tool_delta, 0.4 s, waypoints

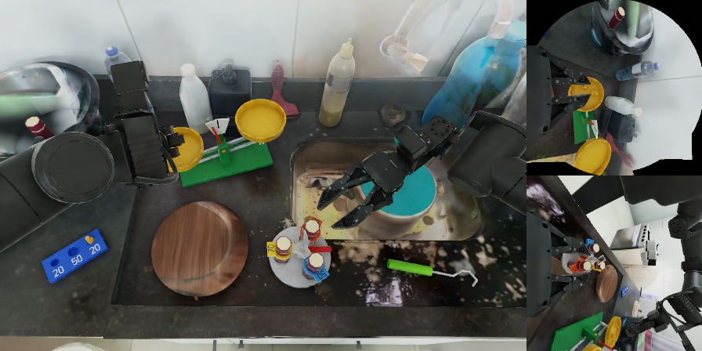R 127 586 251, -77 44 -47, -53 -3 85, 41. L -205 537 391, -16 77 62, 97 0 25, 25. Camera 691, 0 87 50, 100 0 0

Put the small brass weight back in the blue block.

R501500500500500500501 L501496508502500499499
